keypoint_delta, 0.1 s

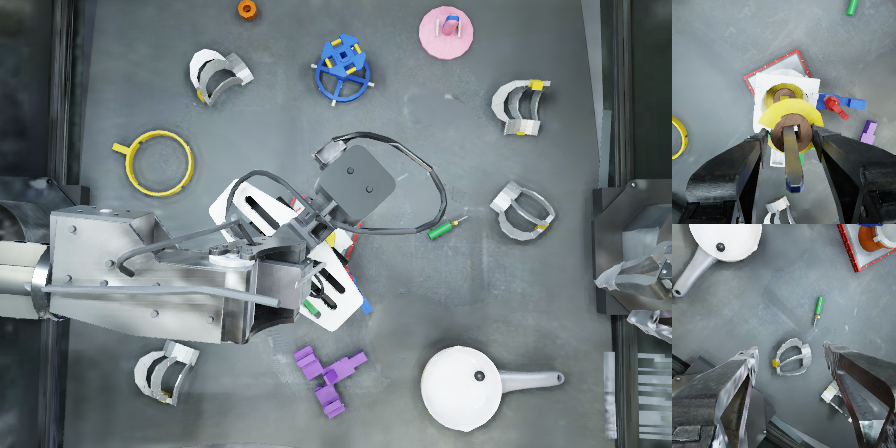R 288 472 -47, -44 89 -11, -68 -24 69, 49. L -30 497 11, 17 97 19, 72 1 -70, 31. Camera 721, 0 100 6, 100 0 0

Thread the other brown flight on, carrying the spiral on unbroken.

R500500500503502497497499503 L499503504478499522522500479
